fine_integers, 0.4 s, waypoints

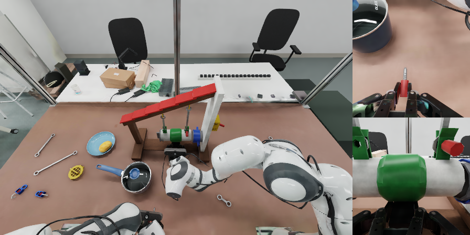R 519 6 97, 95 -3 -30, -3 -100 0, 41. L 105 124 74, 44 -2 -90, -9 -100 -2, 16. Camera 69 1 930, 63 0 -78, 0 -100 0
51873,644,9662,25163,-353,18537,4089,10453,12401,7360,30539,-1459,7087,1558

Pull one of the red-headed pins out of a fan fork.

51837,614,9661,25116,-284,18617,122,10853,12202,4760,30260,-862,7557,0
